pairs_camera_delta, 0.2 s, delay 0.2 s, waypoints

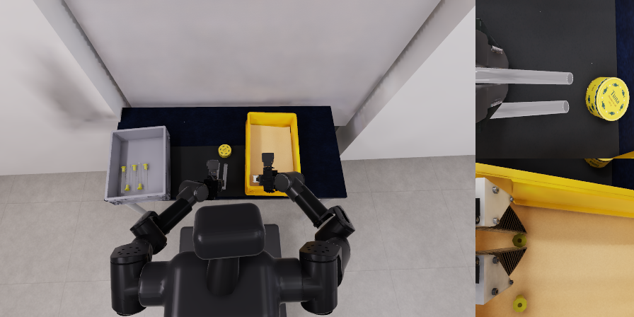R 133 102 1425, -2 2 100, 100 -3 2, 23. L -116 117 1439, 1 -12 99, 100 5 0, 19. Camera 1385, 1 -39 -92

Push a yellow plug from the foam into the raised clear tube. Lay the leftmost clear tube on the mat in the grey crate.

R: position x=+0 y=-12 z=-28 rotation rx=-0.2 ry=-0.1 rz=+0.2 grip=-15 | L: position x=+0 y=-12 z=-28 rotation rx=+0.0 ry=+0.1 rz=+0.2 grip=-12
